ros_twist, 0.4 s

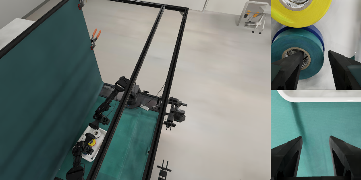R 142 -88 133, -1 0 -100, 99 -14 -1, 35. L 199 165 29, 0 -1 -100, -99 14 0, 33. Camera -314 368 1459, 17 -55 -82, -95 -30 0

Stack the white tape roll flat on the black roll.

right_twist: {linear: {x: 0.002, y: -0.002, z: 0.005}, angular: {x: 0.01, y: 0.00, z: -0.01}}
right_gripper: {position: 0.036}
left_twist: {linear: {x: -0.005, y: 0.014, z: 0.198}, angular: {x: 0.01, y: 0.02, z: 0.00}}
left_gripper: {position: 0.034}
